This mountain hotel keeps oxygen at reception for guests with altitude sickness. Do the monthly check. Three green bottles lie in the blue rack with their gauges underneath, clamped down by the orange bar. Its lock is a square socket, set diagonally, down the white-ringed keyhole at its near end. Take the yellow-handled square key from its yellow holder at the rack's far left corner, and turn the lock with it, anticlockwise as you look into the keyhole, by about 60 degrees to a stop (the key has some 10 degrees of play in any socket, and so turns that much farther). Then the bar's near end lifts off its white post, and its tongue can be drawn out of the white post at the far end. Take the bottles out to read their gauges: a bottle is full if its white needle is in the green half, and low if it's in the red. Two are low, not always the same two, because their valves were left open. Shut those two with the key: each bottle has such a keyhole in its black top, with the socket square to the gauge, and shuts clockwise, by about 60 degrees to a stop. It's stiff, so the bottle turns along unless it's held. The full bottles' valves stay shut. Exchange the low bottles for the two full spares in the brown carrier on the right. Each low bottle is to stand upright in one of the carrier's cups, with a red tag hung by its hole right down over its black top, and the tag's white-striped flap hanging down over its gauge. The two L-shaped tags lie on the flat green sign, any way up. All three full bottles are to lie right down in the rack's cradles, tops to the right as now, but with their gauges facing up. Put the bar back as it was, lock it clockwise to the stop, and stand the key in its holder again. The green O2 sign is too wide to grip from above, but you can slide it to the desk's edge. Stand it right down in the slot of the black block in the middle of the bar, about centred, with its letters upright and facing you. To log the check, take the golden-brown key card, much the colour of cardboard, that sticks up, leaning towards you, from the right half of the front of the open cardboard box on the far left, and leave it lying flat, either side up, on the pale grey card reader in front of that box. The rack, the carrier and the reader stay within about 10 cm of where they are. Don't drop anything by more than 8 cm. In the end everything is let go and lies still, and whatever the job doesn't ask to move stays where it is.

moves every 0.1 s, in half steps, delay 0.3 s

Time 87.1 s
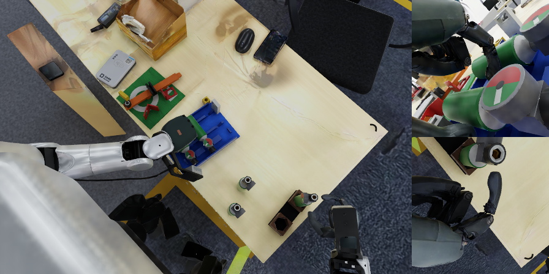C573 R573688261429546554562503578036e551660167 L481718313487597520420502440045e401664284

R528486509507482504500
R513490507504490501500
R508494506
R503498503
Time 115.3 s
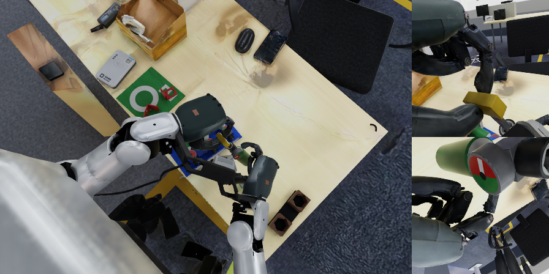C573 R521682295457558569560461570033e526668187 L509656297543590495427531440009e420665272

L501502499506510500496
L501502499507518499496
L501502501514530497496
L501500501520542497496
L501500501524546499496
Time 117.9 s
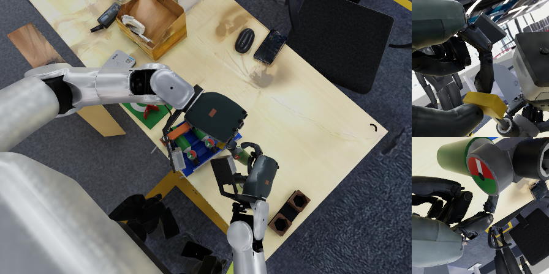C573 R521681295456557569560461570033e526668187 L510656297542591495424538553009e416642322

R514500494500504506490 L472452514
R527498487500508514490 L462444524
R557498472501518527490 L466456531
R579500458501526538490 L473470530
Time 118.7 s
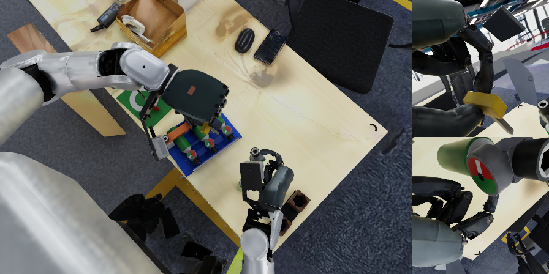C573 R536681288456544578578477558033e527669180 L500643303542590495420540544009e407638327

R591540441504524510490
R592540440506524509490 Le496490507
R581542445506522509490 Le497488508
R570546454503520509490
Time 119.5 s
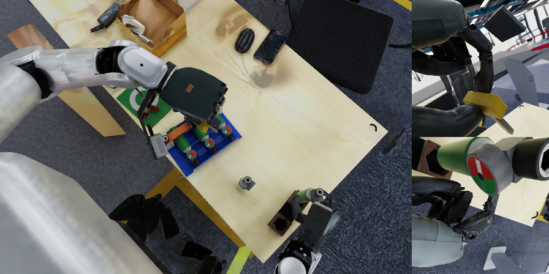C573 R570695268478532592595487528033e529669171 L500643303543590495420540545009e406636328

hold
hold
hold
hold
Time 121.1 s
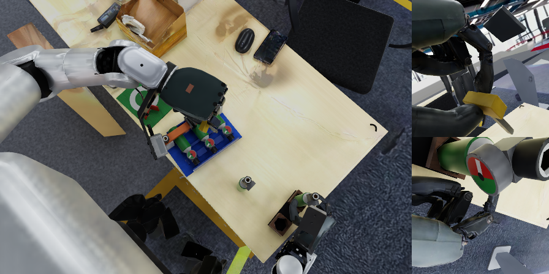C573 R570705267478533592595487528033e529669176 L500643303543590495420540545009e406636328

R501500501500500500520
R500502500499500499505
hold
hold
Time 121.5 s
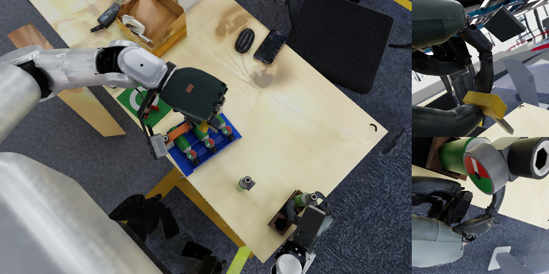C573 R570705268478533592595487527052e529669177 L500643303543590495420540545009e406636328

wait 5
R503492486
R507482470
R507466445499502496500
R506452427496502493500
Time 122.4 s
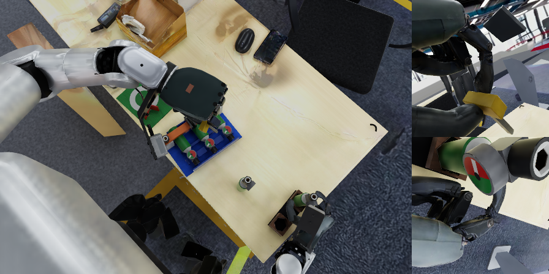C573 R570705268478533592595486528052e529669174 L500643303543590495420540545009e406636328

R489432421492502480500
R475418423489502469500
R452442452492494477500
R439470478496486487500e466492460
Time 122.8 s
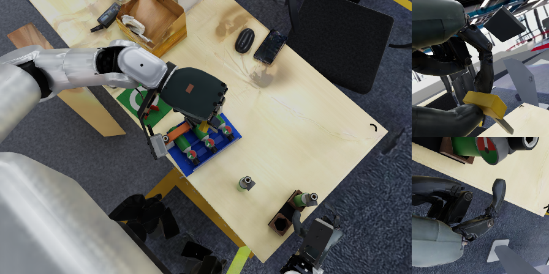C573 R571693256483536592594479526052e528667162 L500643303543590495420540545009e406636328

R428504515499478501500e466504500
R415530542503472514500
R412542559504470518500
R415542567504468518500
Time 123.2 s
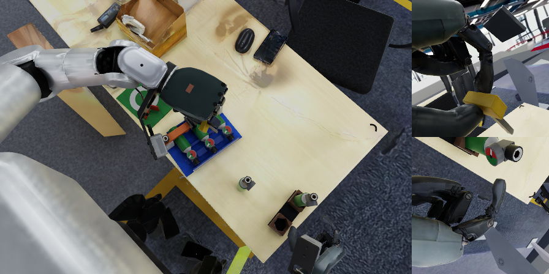C573 R560686251478542588589470536052e524666152 L500643303543590495420540545009e406636328

R417542570506468520500
R422540569507470518500
R443526553506478511500
R466512537504486507500
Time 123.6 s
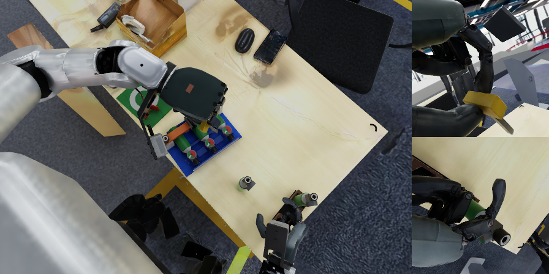C573 R540696263452535580581482556052e522668161 L500643303543590495420540545009e406636328

R487504518501494504500
R497498508
hold
hold
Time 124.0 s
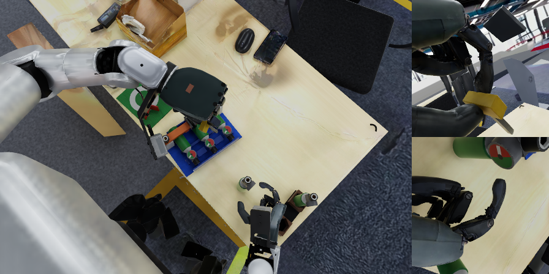C573 R532700271441530575575485565052e522669169 L500643303543590495420540545009e406636328

hold
R497504508
R496510518
R487518530
R483524539503500500500
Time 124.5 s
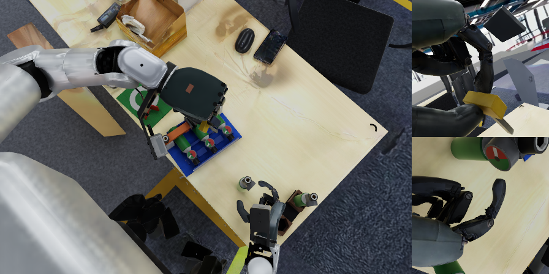C573 R532701272441530575575486565052e522669171 L500643303543590495420540545009e406636328

R483520534
R486512525
R491506514501500501460
R497500506501500501460
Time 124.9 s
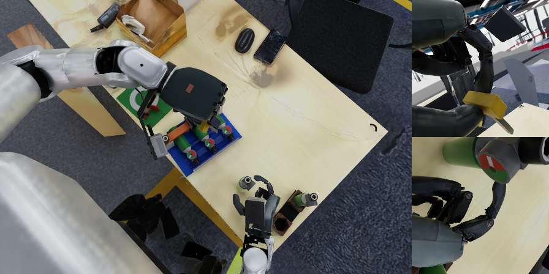C573 R529706278441529575575486565052e521670178 L500643303543590495420540545009e406636328

R501498501500500500470
R500498500500500500471
R500498500500500500471
R500498500500500500471
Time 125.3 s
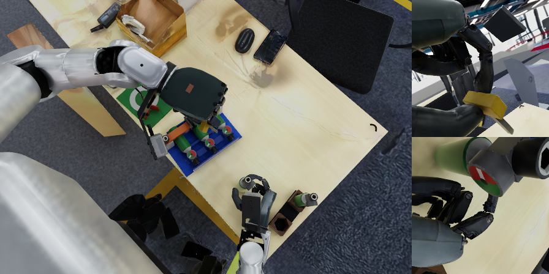C573 R528707279441529575575486565032e520669181 L500643303543590495420540545009e406636328

hold
hold
hold
hold
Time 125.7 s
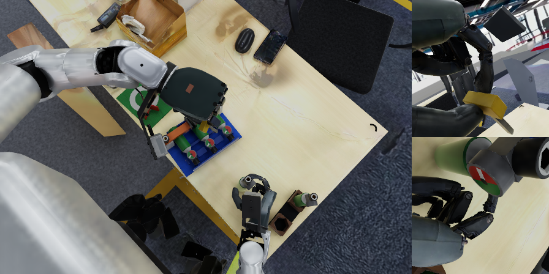C573 R528706279441529575575486565032e520669181 L500643303543590495420540545009e406636328

R500486500 L503504500497492500496
R500470500501500499490 L506506500492482500496
R501452530497504475490 L510514496482466501496
R502442557492508455490 L516520493473454501496
R507430575495508449490 L516524487469450503496
R508432579496510448490 L517526489467446501496
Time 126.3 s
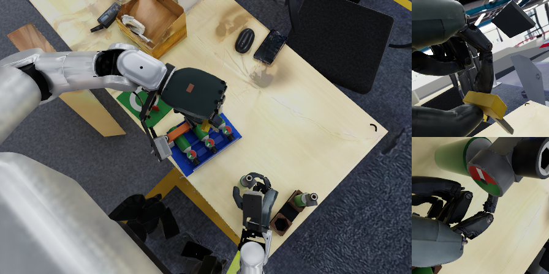C573 R528702281444536575574482564032e521669181 L501644303543590496414542529009e406640324

R507446561499508462490 L517524489467444501496
R503460542500504477490 L516526487466446503496
R501480521500502489490 L518524487467446501496
R501490510 L518524487467446501496e542560372
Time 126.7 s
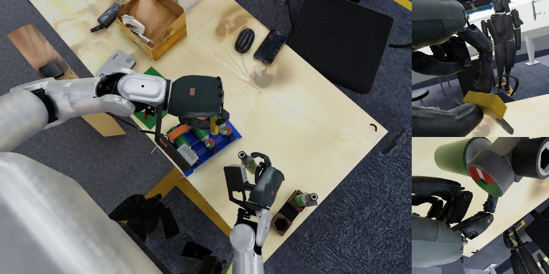C573 R529690295465556575568460562032e522669187 L505649303544590495411543483009e408652312

R500498503 L518526487472454500496e542548369
L520530486472460500496
R500496503 L518534490483478500496
R500496503 L517534492494494500496
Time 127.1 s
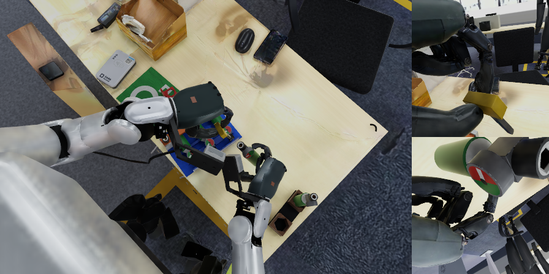C573 R529688297468558575566457561033e523668190 L509653301546588493425535443009e414662293

L510524496e509504466
L504508496e510504468
hold
hold
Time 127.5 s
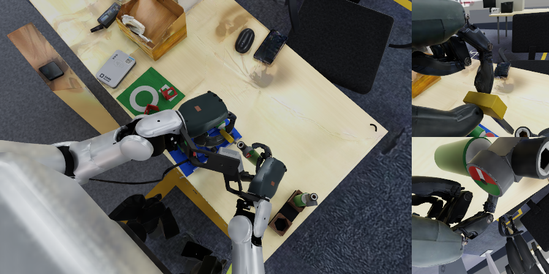C573 R529688297468557575566457561033e523668190 L512659301547588493432531434009e417664283

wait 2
L506502503
L513502504
L516504504e521498479
L514508503500502500496e521500470
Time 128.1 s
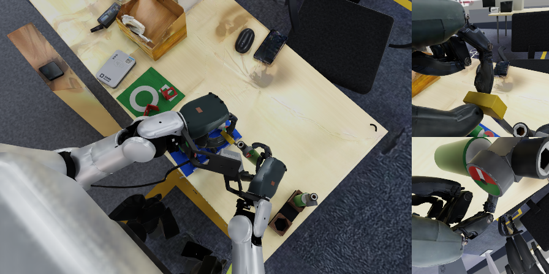C573 R529688297468557575566456561033e523668190 L512660300547588492432530433009e419665279

L511516497
L510518499
L509518497
L507518499e506500483
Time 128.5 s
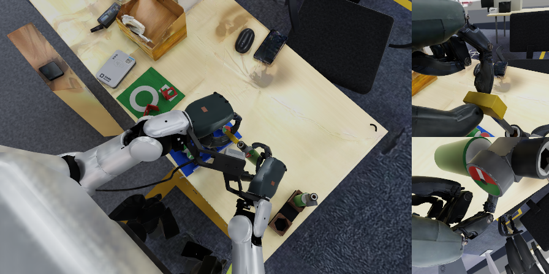C573 R529688297468557575566456561033e523668190 L515661301547588491431530434009e421665276

L504510499e506500483
hold
hold
hold
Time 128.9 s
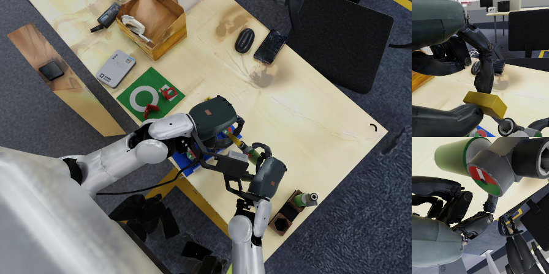C573 R529688297468557575566456561033e523668190 L517664301547588491431530434009e422665275

L500502500504506501496
L500500500508514500496
L501500501517530497496
L501500501521544496496
L500498500524548496496
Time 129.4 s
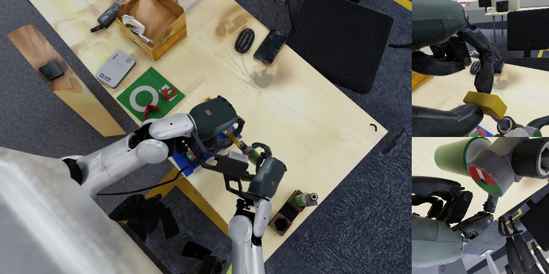C573 R529688297468557575566456561033e523668190 L517664300546588491428532438009e421664278

L500498500525546497496
L500500500525546497496
L501500501525548495496
L501500501525548495496
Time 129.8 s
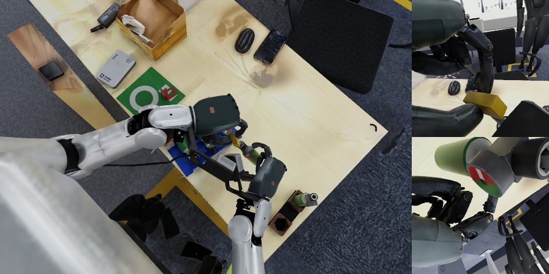C573 R529688297468557576566456561033e523668190 L517664300546588491414542470009e417662291

L500500500525546497496
L500498500525546497496
L500498500525548495496
L500500500525548495496
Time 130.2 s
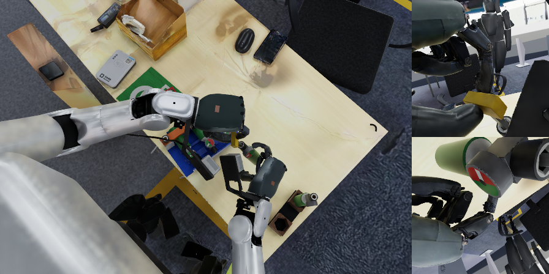C573 R529688297468557576566456561033e523668190 L517664300546588491412547509009e417656305

L503498500524546496496
L503498500517534497496
L500498500513522499496e512460538
L500500500507512499496e503470531
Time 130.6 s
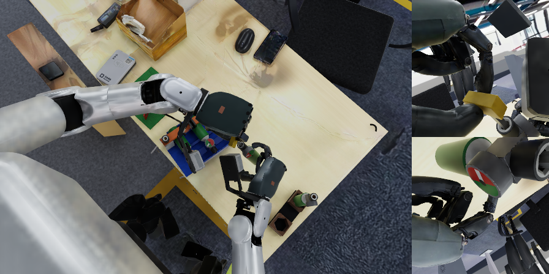C573 R529688297468557576566456561033e523668190 L517664300546588490425544549009e420648315

L500500500503504500496
hold
hold
hold
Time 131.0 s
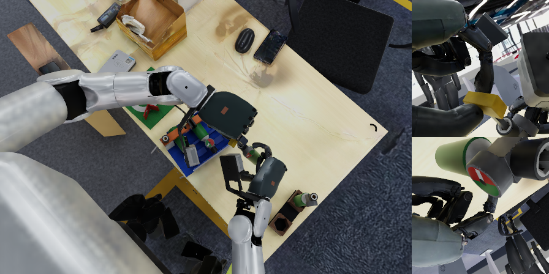C573 R529688297468557576566456561033e523668190 L517664300546588491429543556009e422644319

L499498499497492500496
L497496500493484501496
L493488501491482503496
L491480503491480503496e477494511
L486466503494486500496e476486518
L479460504497494500496
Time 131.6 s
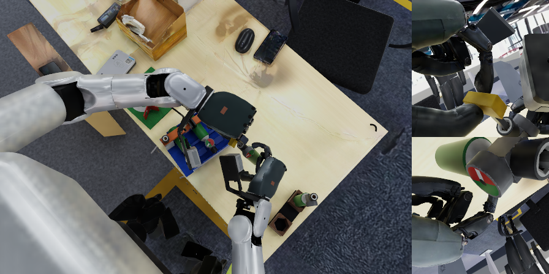C573 R528688297468557576566456561033e523668190 L517663300545589492423543547009e420645319

R510502485501504504490 L476474532499484507496
R517504469503508509490 L476494561503472514496
R536508434507518516490 L475530589500458523496
R549510407510526524490 L475556606497446528496
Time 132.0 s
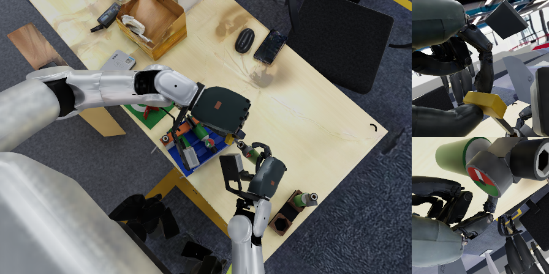C573 R529688297468556576567457560033e522668188 L513657303543590493417543537009e416643321

R553518389510528527490 L474574602496444527496
R552518384510528527490 L477574588493450521496
R553518383510528530490e445494416 L475584580489450520496
R552516384510528530490e438490426 L477588582489446520496
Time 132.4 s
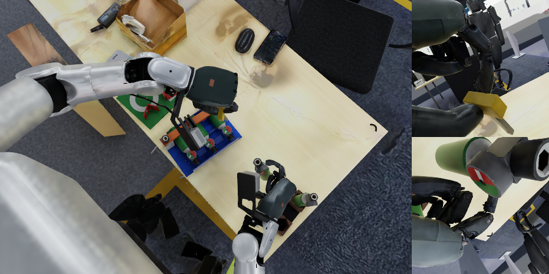C573 R540688281474546585582465544033e519669176 L508666322527596505404527505009e412644321

R536522397510526527490 L475592580489446520496
R533524408510522524490 L477592579487446518496
R522532445504512513490 L481586569489454517496
R503536480e479500507 L485580556490460513496
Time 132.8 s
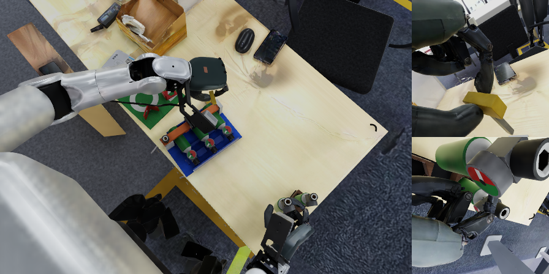C573 R552691258484533593595481523033e511668162 L503684340511599505407512466009e413647318

R499522499e477502517 L493558532496478507496
R493506504 L499542510499494501496
L503520500
L501506499
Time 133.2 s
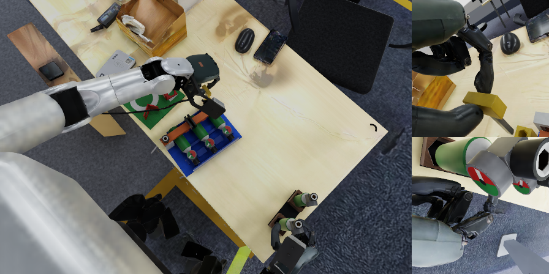C573 R555697251487531594597486518033e507667159 L500701352500600500419501441009e419650314

hold
hold
hold
R500510500 L506502503
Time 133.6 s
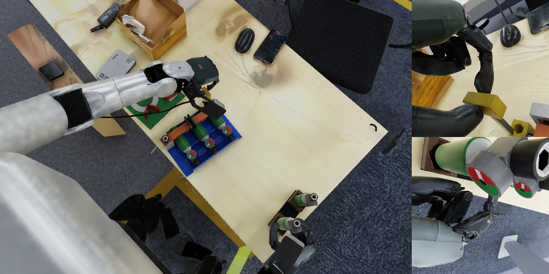C573 R555697251488531594597486518033e506667160 L500703352501600500419501441009e421650313

R501520499499502501490 L511504506
R503526500 L510508504
R501528501 L507512501
R501528501 L503516500
R503522503 L501518501
R504510504500500500529 L499518501
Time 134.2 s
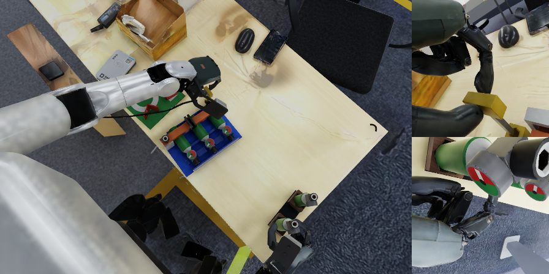C573 R554702250488532594598486517033e506668161 L502705352501600500419501441009e424649313

R504502504500500500529 L500516500
R503498503500500500520 L500508500
R501500501500500500506
hold
